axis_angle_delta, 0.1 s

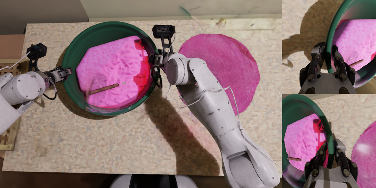R 648 -5 100, 56 38 -74, 17 -92 -34, 18. L 586 339 101, 54 -21 -81, 16 -93 34, 18. Camera 298 -1 854, 25 6 -97, 1 -100 -6

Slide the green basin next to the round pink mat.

right position: 0.3 0.0 0.4; rotation: 0.02 -0.08 -1.00 0.5; gripper: 0.0
left position: 0.1 0.2 0.3; gripper: 0.0
